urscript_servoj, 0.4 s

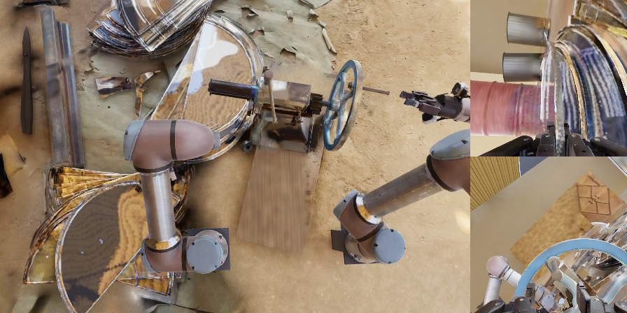R joints 37 -62 89 -25 -39 -318, 498 -406 532, 24 97 2, 70 -16 -69, 50. L joints 89 -38 114 -89 -50 -266, 259 604 172, -73 66 -16, 17 -5 -98, 10. Camera 105 221 1608, 19 -3 -98, -4 -100 2
servoj([0.6423, -1.0776, 1.5566, -0.4364, -0.6779, -5.5444]) # right
rq_move(109) # right
servoj([1.5475, -0.6571, 1.9930, -1.5500, -0.8641, -4.6339]) # left
rq_move(225) # left

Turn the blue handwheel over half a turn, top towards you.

rq_move(108) # right
servoj([1.5550, -0.6278, 2.0492, -1.8441, -0.8899, -4.5258]) # left
rq_move(174) # left
